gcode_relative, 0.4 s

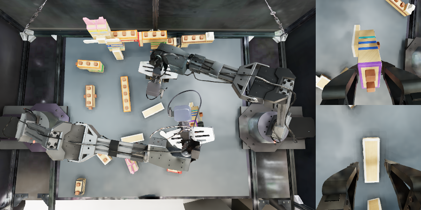R 203 -15 47, -18 2 -98, 18 98 -1, 40. L 8 -146 150, 47 -31 -83, 12 -91 41, 31. Camera 0 0 850, 11 -2 -99, 0 -100 2

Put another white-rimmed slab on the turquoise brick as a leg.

T1 G91 G1 X-1.0 Y1.2 Z-8.7 A0.1 B0.0 C0.0 S48.9
T2 G91 G1 X0.0 Y0.0 Z0.0 A0.0 B0.0 C0.0 S0.0
